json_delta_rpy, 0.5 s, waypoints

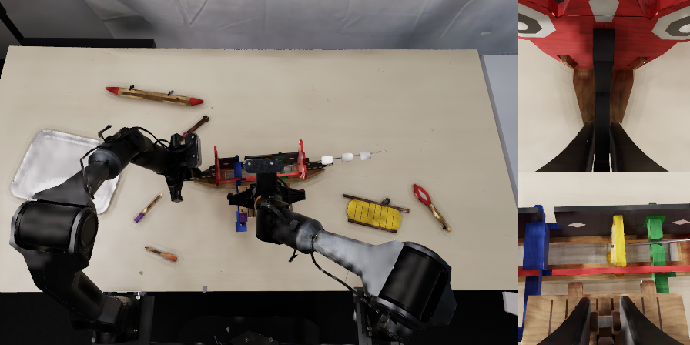R 277 -28 95, 54 2 -84, 7 -100 2, 20. L 323 140 55, 4 -50 -87, -100 -9 1, 9. Camera 7 2 933, 34 -2 -94, 0 -100 2

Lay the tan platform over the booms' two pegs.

{"right": {"position": {"x": 2.7, "y": 2.3, "z": 0.7}, "rotation": {"roll": 1.2, "pitch": 0.3, "yaw": 0.2}, "grip": 0.00}, "left": {"position": {"x": -0.2, "y": 0.0, "z": -0.1}, "grip": 0.00}}
